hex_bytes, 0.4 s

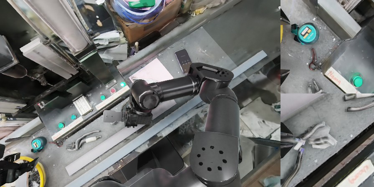R -74 722 17, -31 95 1, 3 0 100, 11. L -496 641 -161, 5 97 26, 98 0 -21, 78. Camera 759, 0 98 20, 100 0 0

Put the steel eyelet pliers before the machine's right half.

7C38098B27FB7FA7FBFFF80080080080080080043C
